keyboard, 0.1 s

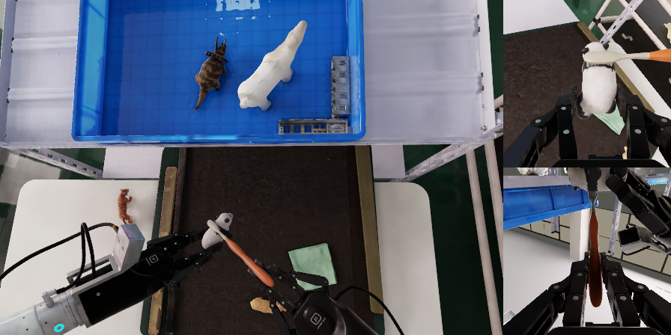R -45 545 -40, -79 -7 61, -62 7 -79, 13. L -142 626 9, 75 49 44, 66 -47 -59, 41. Camera 895, -10 97 24, 99 10 0

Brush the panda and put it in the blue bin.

R> a6 f2 s8 x13 L> x41
